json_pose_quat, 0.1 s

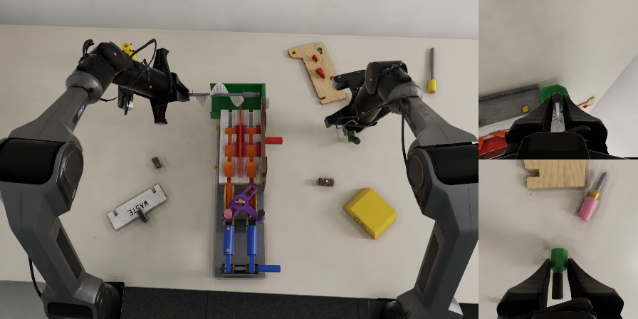R 422 -233 33, 2 1 -100, 27 -96 -1, 22. L 449 172 111, 25 -49 -83, 97 5 26, 13. Camera -3 12 840, 38 3 -93, 5 -100 -1
{"right": {"position": [0.422, -0.233, 0.033], "rotation": [0.004, -0.991, -0.135, -0.009], "gripper": 0.022}, "left": {"position": [0.449, 0.172, 0.111], "rotation": [0.274, 0.685, 0.669, -0.088], "gripper": 0.013}}

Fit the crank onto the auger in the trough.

{"right": {"position": [0.432, -0.225, 0.058], "rotation": [-0.008, -0.989, -0.143, -0.042], "gripper": 0.006}, "left": {"position": [0.449, 0.172, 0.110], "gripper": 0.000}}
